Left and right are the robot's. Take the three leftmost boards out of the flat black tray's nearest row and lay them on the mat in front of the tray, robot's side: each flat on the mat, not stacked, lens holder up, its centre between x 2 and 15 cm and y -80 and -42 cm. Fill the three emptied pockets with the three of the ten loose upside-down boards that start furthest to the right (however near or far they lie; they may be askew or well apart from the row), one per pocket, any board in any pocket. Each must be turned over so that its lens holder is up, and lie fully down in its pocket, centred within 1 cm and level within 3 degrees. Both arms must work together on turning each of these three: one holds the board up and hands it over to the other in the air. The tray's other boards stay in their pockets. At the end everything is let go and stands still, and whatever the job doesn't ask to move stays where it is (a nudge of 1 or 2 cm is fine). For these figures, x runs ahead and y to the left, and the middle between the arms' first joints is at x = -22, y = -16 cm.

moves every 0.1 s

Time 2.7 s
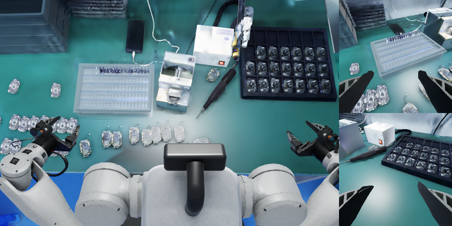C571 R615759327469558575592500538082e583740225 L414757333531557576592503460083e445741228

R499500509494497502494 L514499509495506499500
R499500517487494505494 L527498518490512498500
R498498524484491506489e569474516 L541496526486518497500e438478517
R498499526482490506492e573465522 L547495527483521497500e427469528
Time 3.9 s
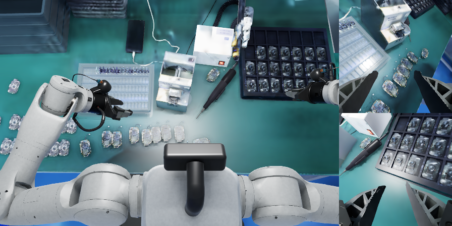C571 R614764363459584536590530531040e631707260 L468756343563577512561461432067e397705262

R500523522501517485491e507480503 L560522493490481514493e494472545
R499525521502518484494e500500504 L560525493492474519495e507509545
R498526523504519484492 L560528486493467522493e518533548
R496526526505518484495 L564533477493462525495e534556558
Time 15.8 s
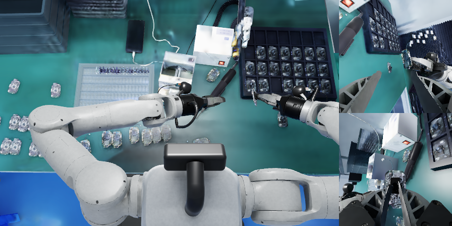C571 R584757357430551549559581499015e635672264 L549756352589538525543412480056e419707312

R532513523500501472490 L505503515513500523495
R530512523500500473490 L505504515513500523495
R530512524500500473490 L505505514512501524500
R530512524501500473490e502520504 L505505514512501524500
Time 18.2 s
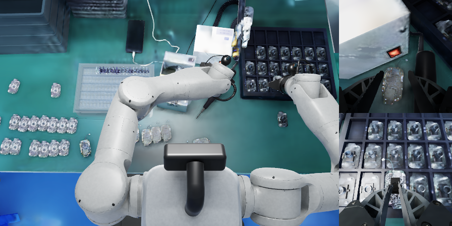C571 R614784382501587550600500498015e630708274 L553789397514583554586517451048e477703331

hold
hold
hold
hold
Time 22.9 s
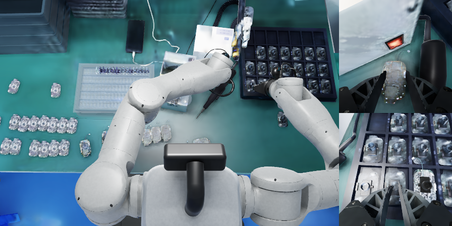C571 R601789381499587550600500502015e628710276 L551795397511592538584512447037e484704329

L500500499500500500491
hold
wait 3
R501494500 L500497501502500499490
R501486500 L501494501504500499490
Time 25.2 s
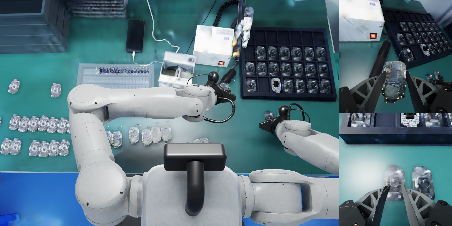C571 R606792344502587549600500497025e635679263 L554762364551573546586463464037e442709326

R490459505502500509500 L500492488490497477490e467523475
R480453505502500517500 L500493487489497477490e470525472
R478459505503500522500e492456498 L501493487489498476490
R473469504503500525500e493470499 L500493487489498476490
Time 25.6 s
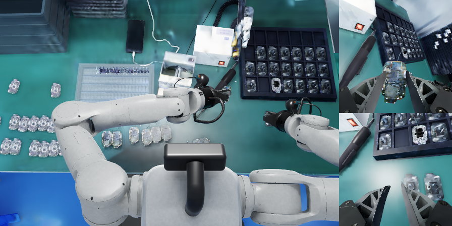C571 R597776345478584551596527497025e633664261 L556757359573557538567431474037e431717316

R475477500502500525500 L500493487489498476490
R475477501502500526500 L500493487489498476490
R476477502502501527500 L500494487489497477490
R476477502502501527500 L500494488489497477490e491521471
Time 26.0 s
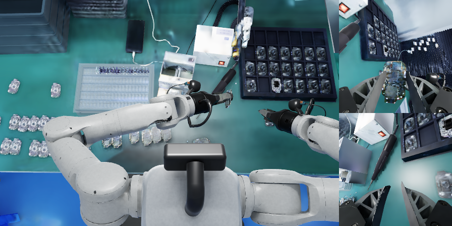C571 R587768345452571552582558497025e632661260 L557753354587536533543411485037e424722307

R475477502502501527500 L500494488489498477490e495522471
R475477502502501526500 L500496487488498477490
R475477501502500526500 L501495487488498477490
R474477501502500527500 L502495487489498476490
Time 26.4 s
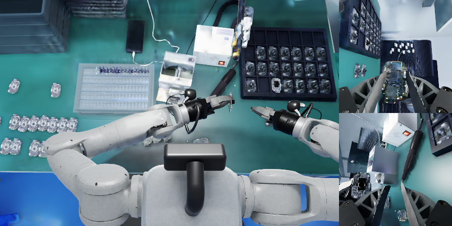C571 R575758345427542553549587498025e634668261 L557748349594505532505400501036e423730297

R474477502501501527500 L501498492493499486490
R474477501501500527500 L501504497497500497490
R477481500501500524500
R481484500501501521500
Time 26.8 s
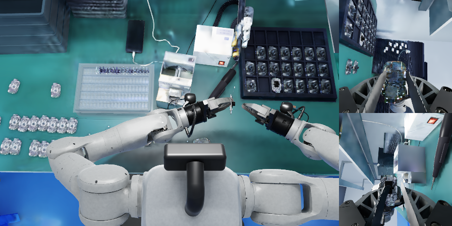C571 R566749345417513554515599499025e635677262 L558748347595500533498400506036e424732294

R489491500501500511500
R496497500500500503500
R499498501
R499498501
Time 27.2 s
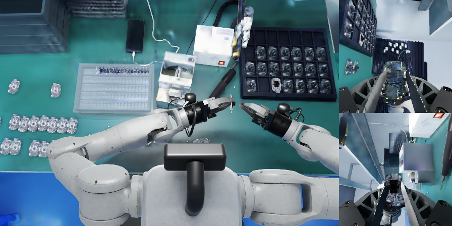C571 R564748345416508554509600499025e635680262 L558748347595500533498400506036e424732295

R498498500
R498498500
R499498501
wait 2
R492499501501500500500
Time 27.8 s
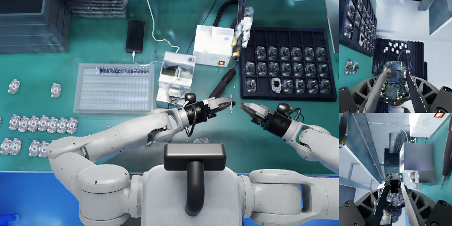C571 R563748345417508554509600499025e635680262 L558748347595500533498400506036e424732295

R485499501502500500500
R483499501
R486500500
R492499500501499500474
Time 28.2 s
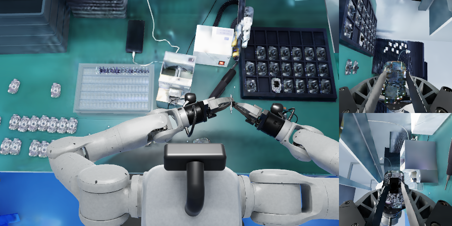C571 R558748345417507555509600500020e635682263 L558748348595500533498400506036e424732295

R496499500500499500474
R499499501500500500485
R499499500500500500485
R499499500500500500485
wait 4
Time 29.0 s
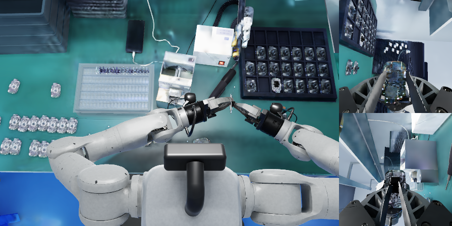C571 R558748345416508554509600500015e635682263 L558749348594500533498400505036e424732295

L500499499500500500521
L500499499500500500521
L500500499500500500515
L499502500
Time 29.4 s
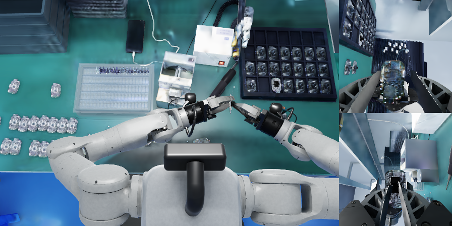C571 R558748345416508554509600500015e635682263 L558748347595499533498400505056e424732294

L499502500
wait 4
R513501501500500498490 L488501496501501501500
R526501502500500496490 L476502491502502503500
R534508512500500484490 L474508486509507509500
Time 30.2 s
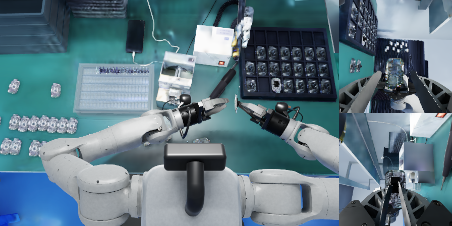C571 R562748345416509554511599500015e635680262 L553749346595501532500400504056e420730293

R534514519499500475490 L478511483515512514500
R530513524499500472490 L483511486518513517500
R526514523499500473490 L488510488518513517500
R523513523500499473490 L491509488518513516500
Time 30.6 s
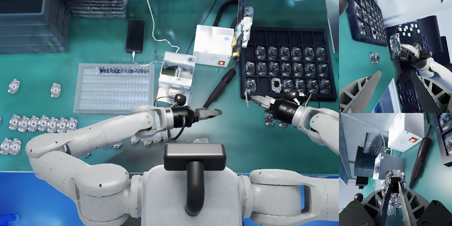C571 R576756355428545553552585498015e635673261 L546755338597520514523406476056e413721295

R523513523499499473490 L491509489518513516500e495489505
R522511523499500473490 L492509489518513517500e497491505
R521512523500500473490 L492508490518513516500
R520512523500499473490 L492508489518514516500
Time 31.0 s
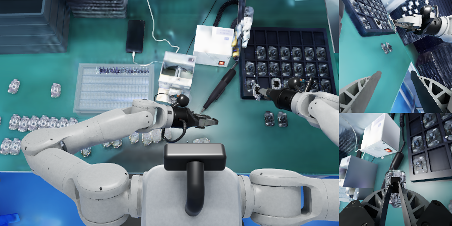C571 R587763364452571552582557497015e635677262 L542760333591541503537423448056e412717297

R520512523499499474490 L492510489518514516500
R520512524499500474490 L493509488518513516500
R521512525500500474490 L493509488518513516500
R520517526500499475490 L494507487518514516500
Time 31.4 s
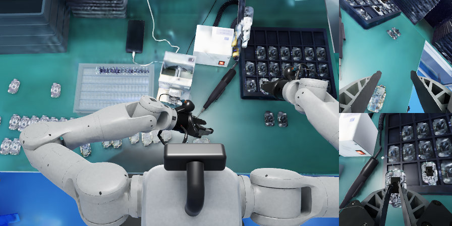C571 R597769373483585550598521498015e634692268 L538766328578562500541449424056e413713301

R520523527499500476490e485559523 L493508488518514516500
R512528522499500484490e484548520 L494508487517514516500
R505530517500501493490 L494509487517514516500
R504528509500501497490 L496513487518515516500
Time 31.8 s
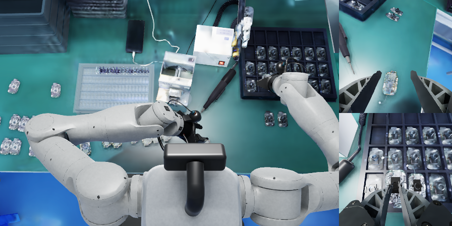C571 R601780381501586550600501497015e629709275 L535771323561579504533479408056e416712307

R500523505 L496519486518515516500
R500512501 L500527488513511511500
R500505499 L503534491508507507500e518501516
L503533496503503504500e515498514
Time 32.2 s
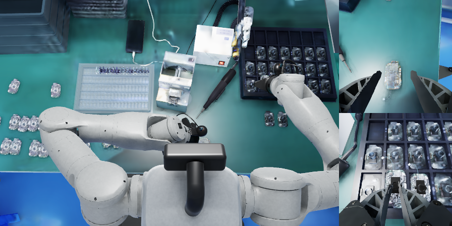C571 R601784382501586550600500497015e628711276 L534783319550586510522499403056e422713312

Re502493503 L503525500502502502500
Re502493503 L502512502
L501504499
L501500500
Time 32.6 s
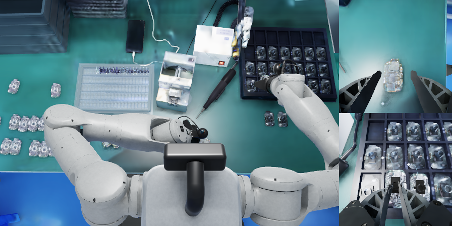C571 R602784382501586550600500497015e628710276 L535787320549586511521500402056e425713314

hold
hold
hold
hold
hold
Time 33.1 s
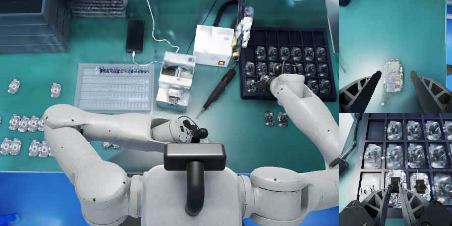C571 R602784382501587550600500497015e628710276 L535787320549586511521500402056e425714314

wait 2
R499501500
R499503500
R499503499
R499504499
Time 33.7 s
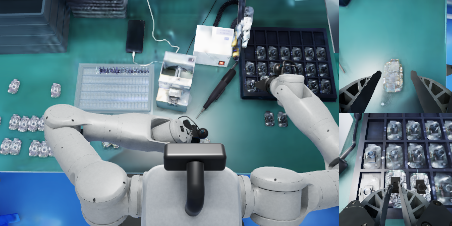C571 R602784382501586550600500497015e628710276 L535787320549586511521500402056e425714314

R499505498
R499505498
R498505498
R498505499
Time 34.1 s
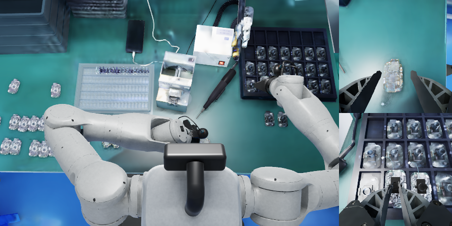C571 R601786382501586550600500497015e628710276 L535787320549586511521500402056e425714314

R499506499e501497503
R499506499e501496503
R501503499
R500503500
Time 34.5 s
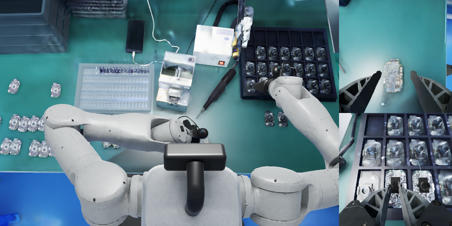C571 R601787382501587550600500497015e628709277 L535787320549586511521500402056e425714314

R500503500
R499504500
R499504500
R499504499
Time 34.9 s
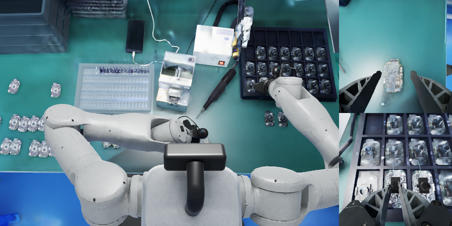C571 R601788382501586550600500497015e628710277 L535787320549586511521500402056e425714314

R499503499
R499503499
R499502499
R499502499
R499502499
R499502499
R500500500
hold
R500499500
hold
R500499500500500500514 L499509501
R500499500500500500509 L497519502
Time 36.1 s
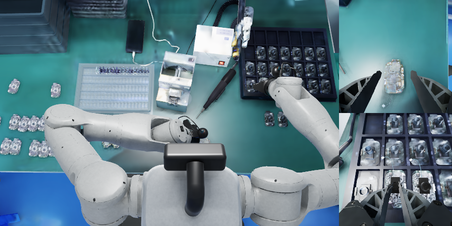C571 R601789382501586550600500497020e628710277 L535789320550586511521501402056e425714314

R498489500500500500507 L496521500
R495478500 L498518498
R481480501501499499500 L500509498499500501468e505497506
R467489500501498499500 L499504498499500501468e504494507
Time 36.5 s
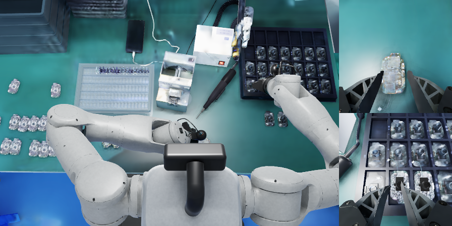C571 R597784381502587550600499497024e628709278 L534795320549587510521500402040e426714315

R465503498501497501500 L500500502501500500479
R475509499 L499500501500500500488
R489514498 L499500500500500500488
R495515499 L499500500500500500488
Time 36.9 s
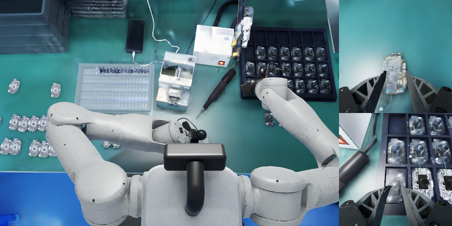C571 R588787380500586550600500500024e626713279 L534795320549587511521500402036e426713315

R501509500 L499492500e500492505
R500504500 L500484499e499488506
R500500501500500500476 L501480501
R500500500500500500476 L500481501
